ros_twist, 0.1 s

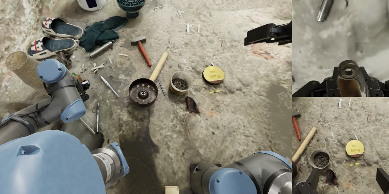R 375 -309 417, 49 3 -87, 3 -100 -2, 87. L 390 325 47, 19 12 -97, -54 84 0, 35. Camera 77 2 745, 39 0 -92, 0 -100 0

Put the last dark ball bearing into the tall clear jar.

right_twist: {linear: {x: 0.000, y: 0.000, z: 0.000}, angular: {x: 0.00, y: 0.00, z: 0.00}}
right_gripper: {position: 0.087}
left_twist: {linear: {x: 0.007, y: 0.021, z: 0.273}, angular: {x: -0.08, y: 0.13, z: 0.19}}
left_gripper: {position: 0.000}
